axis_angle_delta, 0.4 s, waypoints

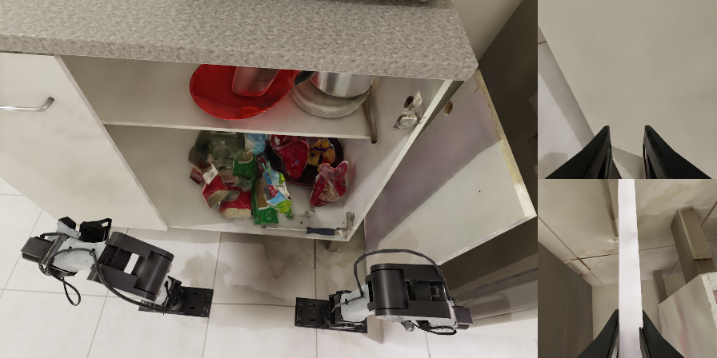R 119 -439 56, 68 5 -73, 4 99 10, 13. L 170 455 167, 79 5 -61, 59 -28 76, 26. Camera -129 -43 1022, 51 3 -86, 9 -100 2

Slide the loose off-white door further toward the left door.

right position: -5.9 -2.1 1.7; rotation: -0.97 -0.08 0.24 8.8; gripper: 0.0
left position: 0.0 -3.2 -3.7; rotation: -0.82 0.57 0.03 24.7; gripper: 4.0
